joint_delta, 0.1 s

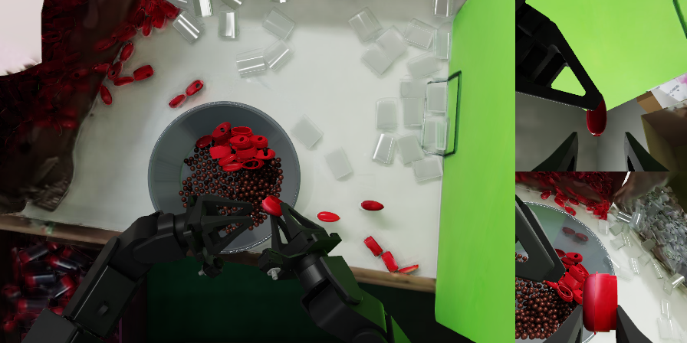R joints -38 19 32 -97 -13 20 51, 555 -58 236, 79 44 -43, 62 -60 51, 23. L joints 52 -21 -69 53 -59 48 28, 555 -2 219, 23 -95 19, 62 -1 -79, 33. Camera 563 -22 1298, 6 0 -100, -2 -100 0

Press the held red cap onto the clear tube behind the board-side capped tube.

R502502499497502498500496 L501505502499493497490501
